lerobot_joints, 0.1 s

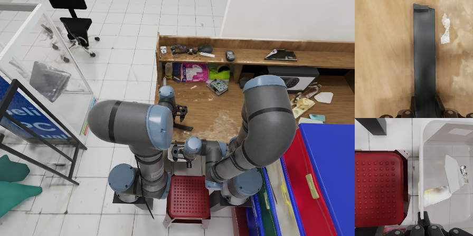R joints -4 -98 -159 -12 84 -4, 176 -34 -53, 10 1 -100, 100 0 10, 3. L joints -96 -99 -134 -38 84 96, 381 65 16, -2 -10 -100, -97 23 0, 27. Camera -191 44 1034, 52 -1 -86, 2 -100 2
{"right_j1.pos": -3.7, "right_j2.pos": -98.4, "right_j3.pos": -159.5, "right_j4.pos": -11.7, "right_j5.pos": 84.4, "right_j6.pos": -4.0, "right_grip.pos": 3, "left_j1.pos": -96.3, "left_j2.pos": -98.9, "left_j3.pos": -133.8, "left_j4.pos": -37.7, "left_j5.pos": 84.3, "left_j6.pos": 96.2, "left_grip.pos": 31}

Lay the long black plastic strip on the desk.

{"right_j1.pos": -3.7, "right_j2.pos": -98.4, "right_j3.pos": -159.5, "right_j4.pos": -11.7, "right_j5.pos": 84.4, "right_j6.pos": -4.0, "right_grip.pos": 0, "left_j1.pos": -97.0, "left_j2.pos": -98.4, "left_j3.pos": -134.6, "left_j4.pos": -36.2, "left_j5.pos": 85.3, "left_j6.pos": 95.6, "left_grip.pos": 0}
